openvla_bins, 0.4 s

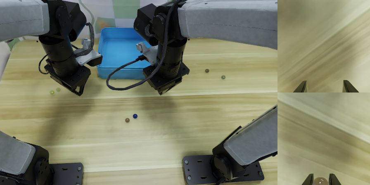R 67 -8 556, -2 54 84, 86 -42 29, 13. L -182 -11 561, -3 56 83, 82 49 -31, 30. Camera 548, 2 -53 -85

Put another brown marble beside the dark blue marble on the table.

105 150 117 127 126 123 23 96 117 137 127 133 136 79
